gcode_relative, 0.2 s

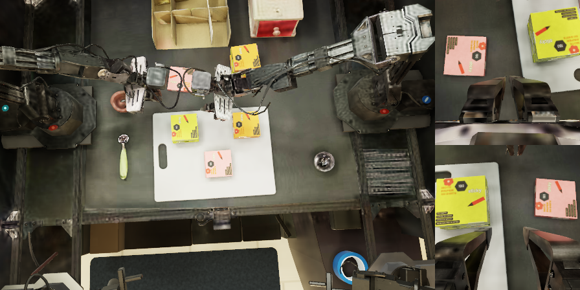R 9 37 71, 5 61 -79, 100 -7 1, 40. L 32 168 70, -5 -50 -86, -99 11 -1, 4. Camera -312 13 1002, 20 -1 -98, -5 -100 0

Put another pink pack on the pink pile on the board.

T1 G91 G1 X32.2 Y2.3 Z-7.2 A-0.2 B-0.3 C-1.9 S39.9
T2 G91 G1 X36.9 Y1.4 Z-6.0 A0.0 B0.3 C-2.4 S3.2
